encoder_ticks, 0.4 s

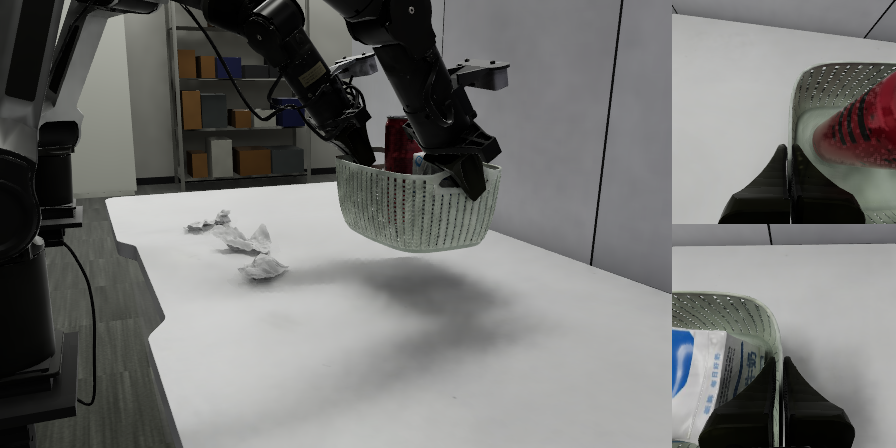R joints 12 109 -75 -3 26 10, 474 -212 136, 56 12 -82, 9 -99 -8, 4. L joints -48 123 -101 36 51 -72, 429 -8 144, 59 -2 -81, 10 -99 10, 3. Camera 81 -800 255, 35 91 -23, 93 -36 0
2183,3292,1199,2012,2343,2162,4,1501,3446,900,2454,2626,1234,3

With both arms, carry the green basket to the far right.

2083,3312,1203,2119,2315,2017,0,1477,3613,626,2420,2715,1313,0
